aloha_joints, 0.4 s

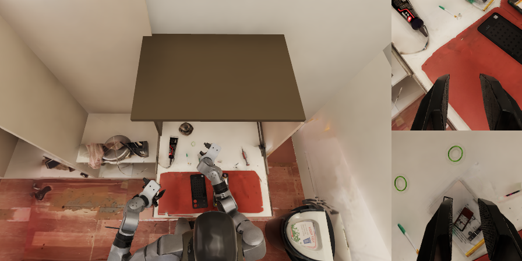R joints -60 15 -1 25 58 35 -81, 388 -15 59, 56 -16 -81, -49 -85 -18, 23. L joints 24 68 45 -40 -56 56 -40, 218 201 122, 55 -49 -67, -66 -75 1, 28. Camera 56 59 1055, 43 -1 -90, -1 -100 1
[0.422, 1.188, 0.793, -0.700, -0.980, 0.974, -0.692, 0.34, -1.044, 0.257, -0.026, 0.444, 1.007, 0.619, -1.406, 0.28]

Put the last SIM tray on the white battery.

[0.422, 1.188, 0.793, -0.700, -0.980, 0.974, -0.692, 0.34, -0.912, 0.095, -0.145, 0.046, 1.251, 1.206, -1.403, 0.28]
